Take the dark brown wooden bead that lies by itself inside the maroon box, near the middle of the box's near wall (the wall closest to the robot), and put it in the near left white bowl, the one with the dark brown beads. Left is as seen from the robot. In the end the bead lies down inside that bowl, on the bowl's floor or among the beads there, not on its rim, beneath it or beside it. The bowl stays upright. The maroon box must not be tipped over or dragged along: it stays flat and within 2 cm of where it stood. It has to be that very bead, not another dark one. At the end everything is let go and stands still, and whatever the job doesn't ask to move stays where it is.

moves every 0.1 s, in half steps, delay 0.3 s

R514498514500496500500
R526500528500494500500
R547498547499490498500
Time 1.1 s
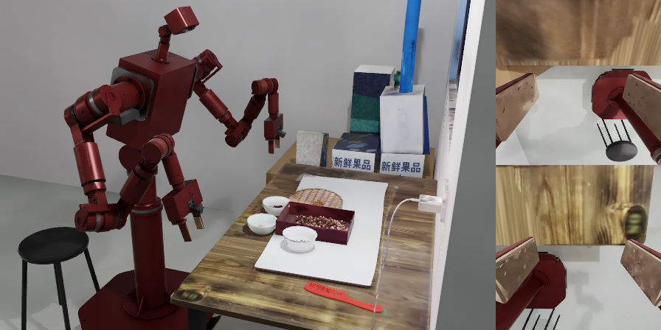C521 R457690597527596491462502408074e397677602 L530688791503600499464501407074e496670823

R562496562499486496500
R581494578499482496500
R591496588499480496500e571488535
R594498591499480496500e569486539
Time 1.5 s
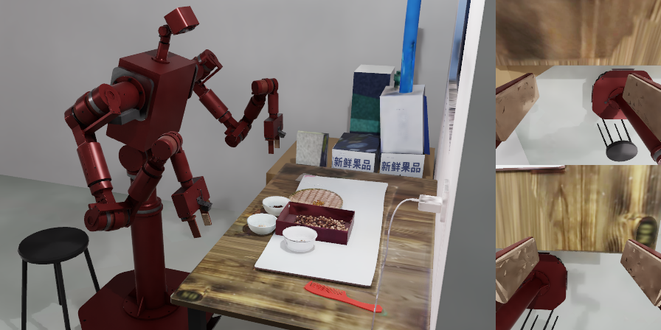C521 R465689604528596492467502406074e403677605 L530688791503600500464501407074e496670823

R593498589499480496500
R594500591499480496500
R594502591499480496500
R594504591499480496500
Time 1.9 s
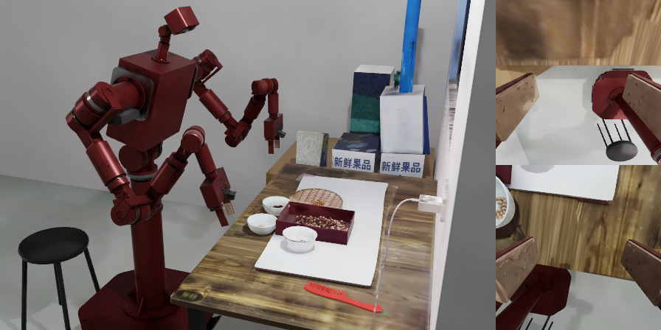C521 R485688622533594495481502402074e417674613 L530688791503600500464501407074e496670823

R594506591499480496500e549480571
R594508591499480496500e543476576
R591512593501480494500
R582510583499482496500
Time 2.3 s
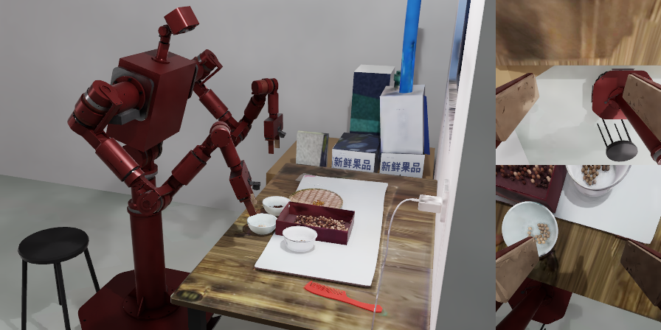C521 R506689641537593500496501400074e430670624 L530688791503600500464501407074e496670823

R572510570499484496500
R557508556500488497500
R543510545499490498500e519478541
R528506531499492498500e511486535
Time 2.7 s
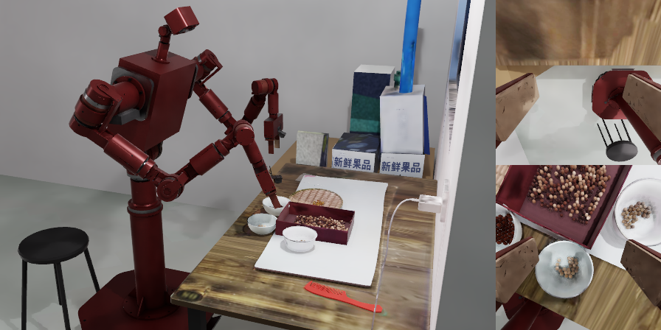C521 R525691658540592505510500401074e439663636 L530688791503600500464501407074e496670823

R516506523
R508504509
hold
R497502500
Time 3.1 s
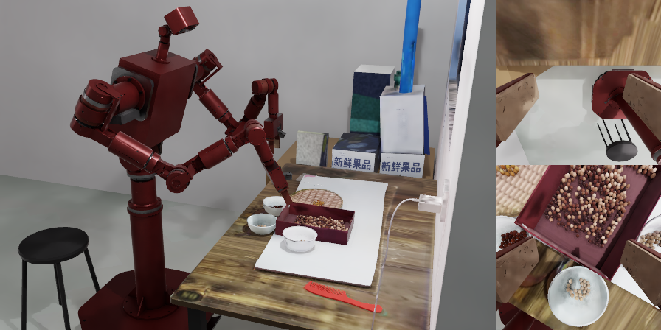C521 R534692667541591507517499402074e443659643 L530688791503600500464501407074e496670823

R496504498
R496504498
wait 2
R507520502500500500460
R515536503500500500460
R519556505500500500465
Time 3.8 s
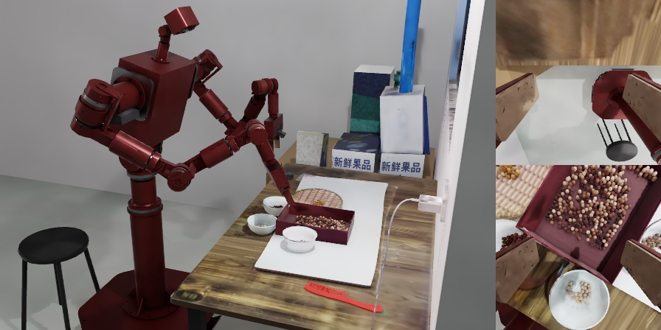C521 R535692668541591507518499402074e444658643 L530688791503600500464501407074e496670823

R525568505500500500477
R522566505500498500491
R517560504
R511548504
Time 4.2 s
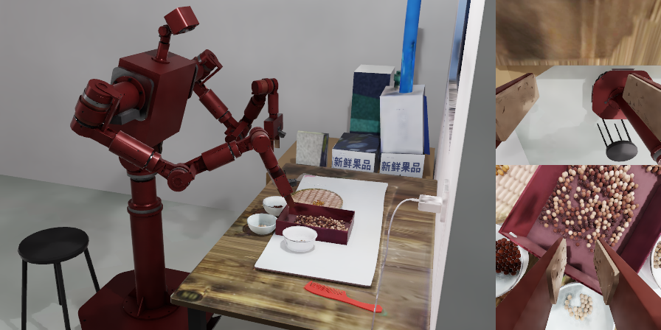C521 R538698668542591507517499401023e443658644 L530688791503600500464501407074e496670823

R507540502
R504528502e496500514
R502518499e496502514
R500510500
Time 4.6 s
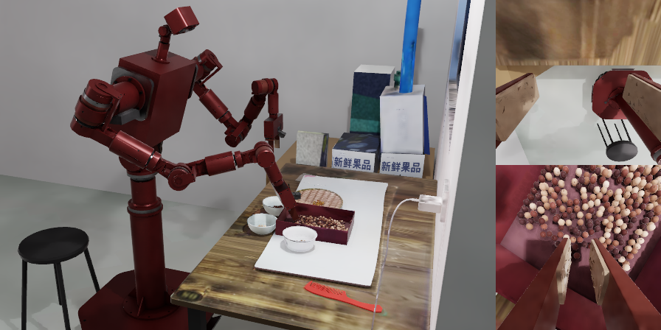C521 R542712668542591507518499402015e443658645 L530688791503600500464501407074e496670823

hold
hold
hold
R498502501
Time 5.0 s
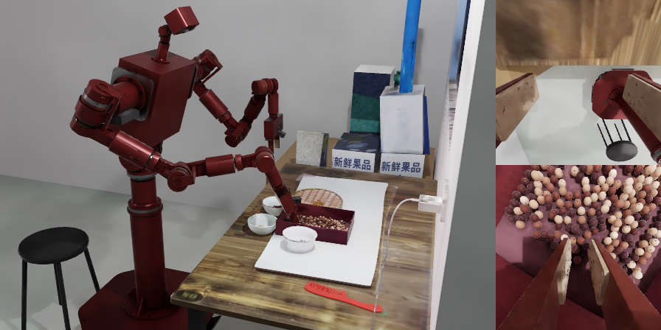C521 R542716669542591507518499402015e443659647 L530688791503600500464501407074e496670823

R497504503
R498504501
R498502501
R497502503
R497504503
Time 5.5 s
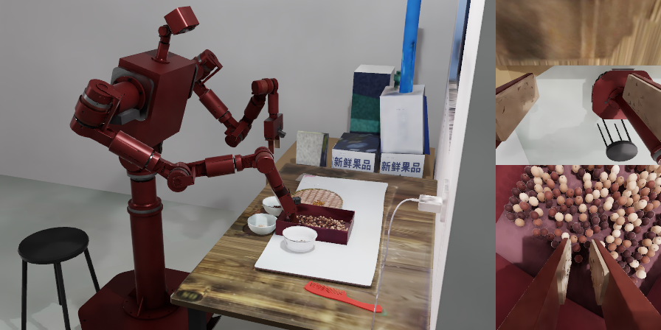C521 R542716669541591507518499402015e442659647 L530688791503600500464501407074e496670823

R498504501
R500504500
R500504500
R500506500
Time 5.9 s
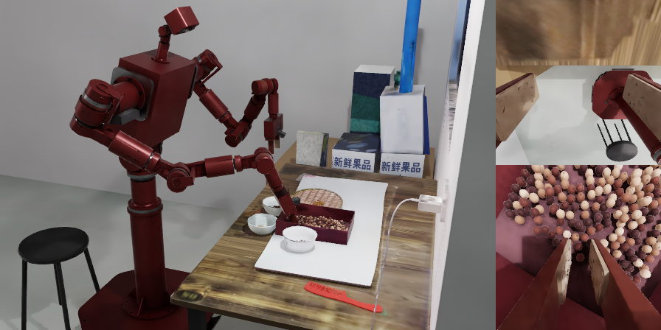C521 R541717669541591507518499402015e442659647 L530688791503600500464501407074e496670823

R500506500
R500504500
R500504500
R500506500
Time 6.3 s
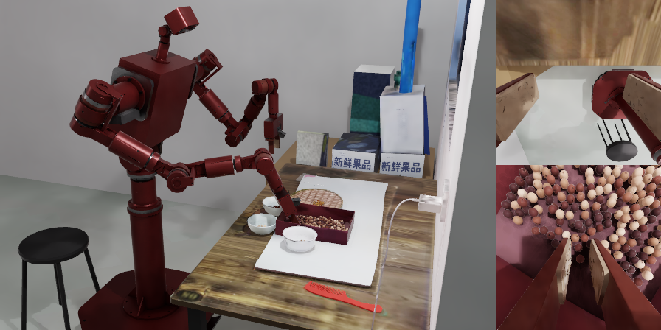C521 R541718669542591507518499402015e442659647 L530688791503600500464501407074e496670823

R500506500
R500500500
R500500500
R498500501
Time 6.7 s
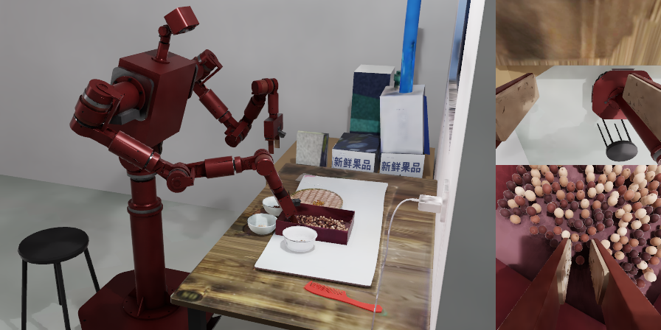C521 R542718669542591507518499402015e442659647 L530688791503600500464501407074e496670823

R497498500
hold
hold
hold
hold
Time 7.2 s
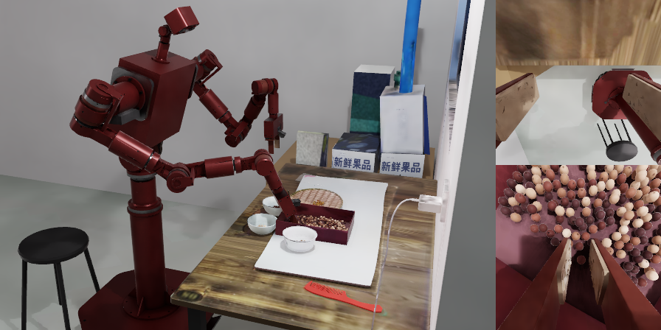C521 R542718669542591507518499402015e442659647 L530688791503600500464501407074e496670823

R500500500500500500495
R500500500500500500495
R500500500500500500493
R500500500500500500494
R500500500500500500495
R500500500500500500495
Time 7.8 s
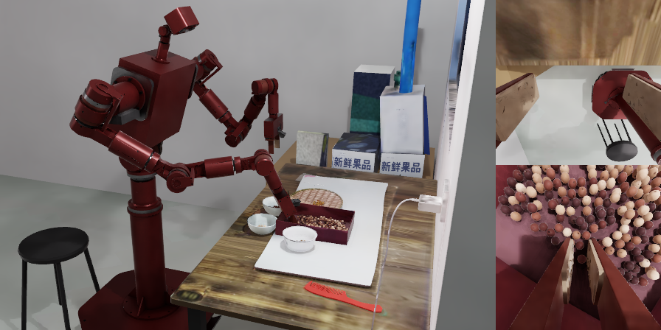C521 R541718669542591507518499402008e442659647 L530688791503600500464501407074e496670823

R500500500500500500495
R500488500500500500504
R500478500
R500458500
R497442500
R495430504
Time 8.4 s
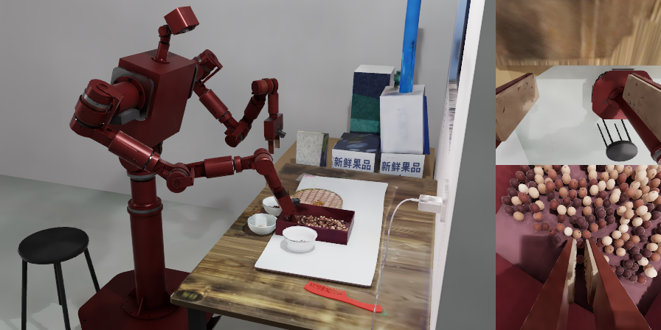C521 R541717670541591507518499402006e442659647 L530688791503600500464501407074e496670823

R491424508
R490444529
R489470546
R491486542
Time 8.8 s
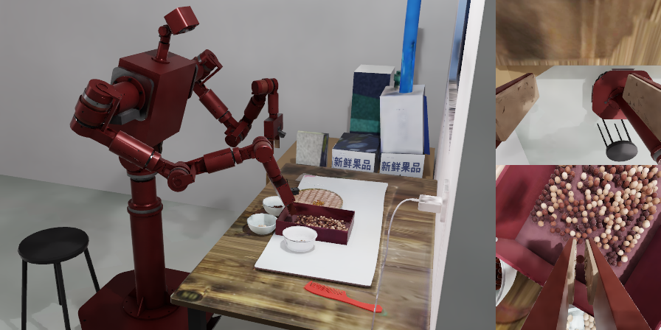C521 R539705670541591507518499402006e443658647 L530688791503600500464501407074e496670823

R494494531
R497498515
R499500506
hold
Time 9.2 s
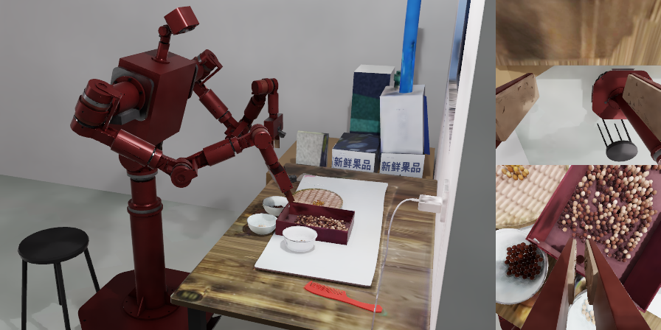C521 R538698677542591507518499402006e444656651 L530688791503600500464501407074e496670823

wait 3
R494498518
R485500536
R476500562
R470500580
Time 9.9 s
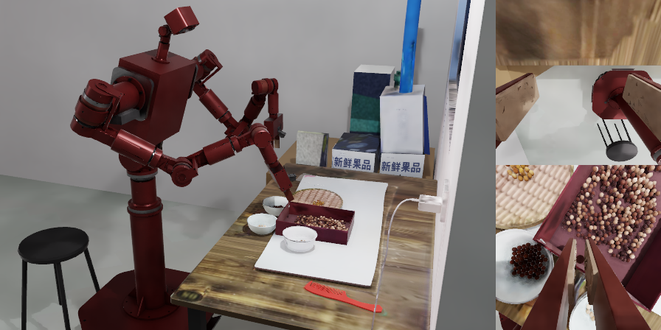C521 R538698679542591507518499402006e443656653 L530688791503600500464501407074e496670823

R470518580
R472536573
R483550545
R494558518
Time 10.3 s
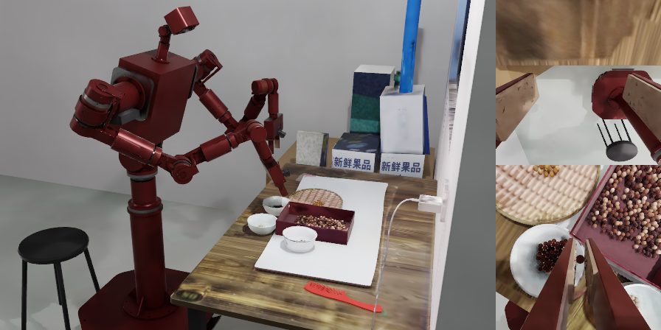C521 R533699693542591507518499402006e441657659 L530688791503600500464501407074e496670823

R498550504
R498542501
R500526500
R499518498
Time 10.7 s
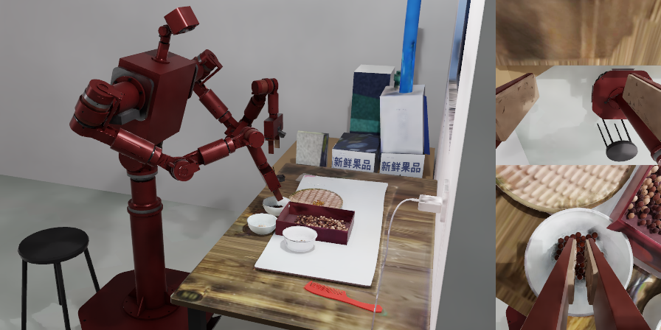C521 R530707701542591507518499402006e440658660 L530688791503600500464501407074e496670823

R500508500
hold
hold
hold
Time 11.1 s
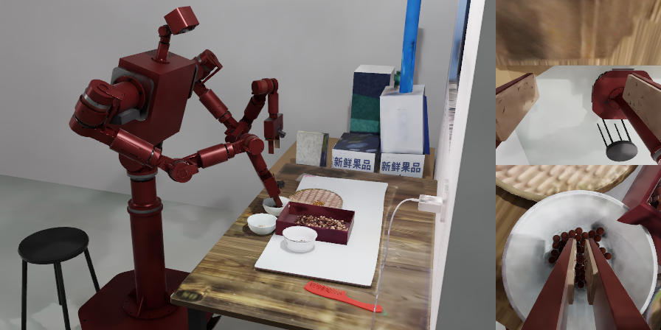C521 R530714701542591507518499402006e438659660 L530688791503600500464501407074e496670823

R500500500500500500518
R500500500500500500518
R500500500500500500506
hold
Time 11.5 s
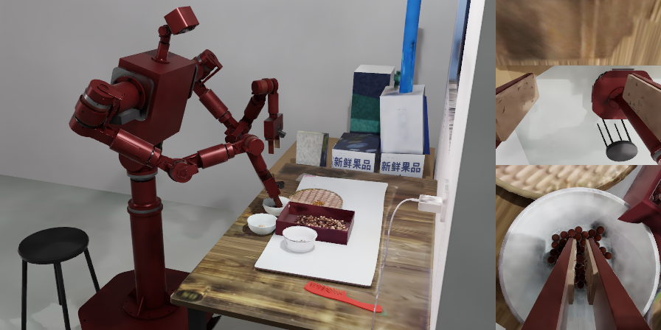C521 R530714701541591507518499402012e438660660 L530688791503600500464501407074e496670823

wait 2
R497486500
R493474498
R487450497
R482430497
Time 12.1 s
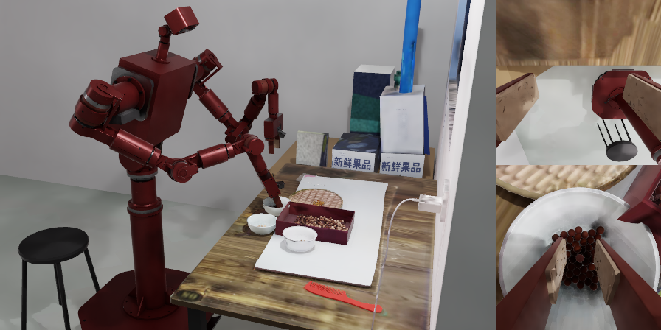C521 R530714701541591507518499402023e438660660 L530688791503600500464501407074e496670823

R482432497
R486442496
R490458498
R494472499
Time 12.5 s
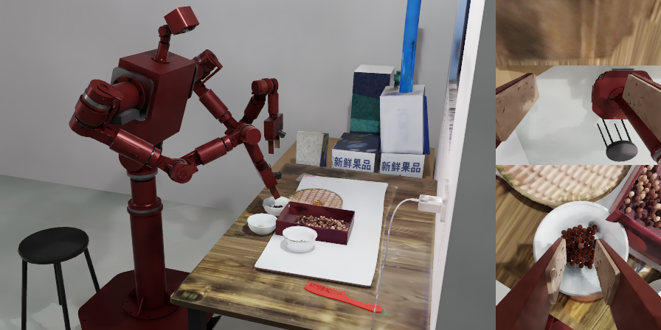C521 R527705701541591507519499402023e438660660 L530688791503600500464501407074e496670823

R497488500
hold
hold
hold
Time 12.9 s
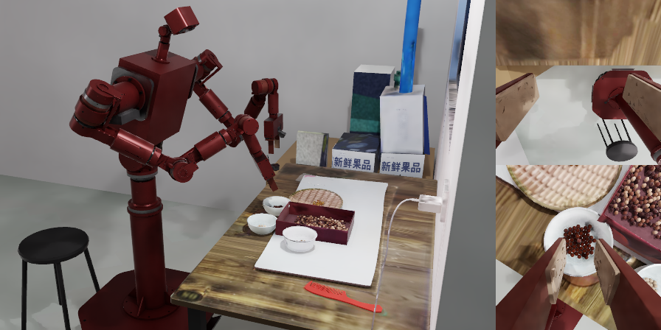C521 R524695700541591507518499402023e439659660 L530688791503600500464501407074e496670823

hold
hold
hold
hold
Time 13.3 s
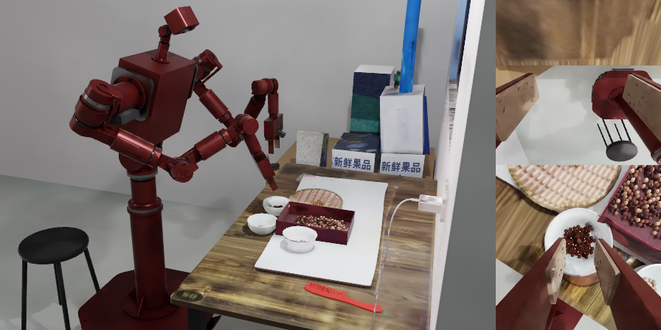C521 R524695700541591507518499402023e439658660 L530688791503600500464501407074e496670823

hold
hold
hold
hold
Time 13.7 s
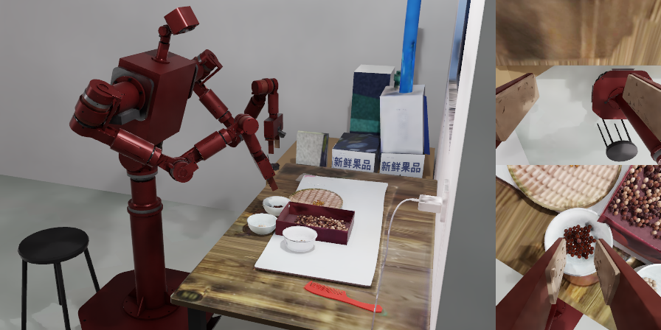C521 R524695700541591507518499402023e439658660 L530688791503600500464501407074e496670823

hold
hold
hold
hold
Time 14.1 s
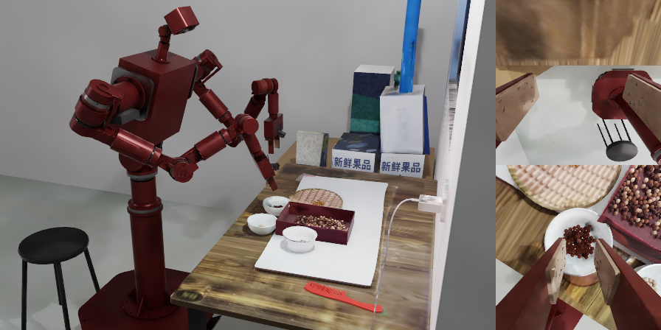C521 R524695700541591507518499402023e439658660 L530688791503600500464501407074e496670823

done
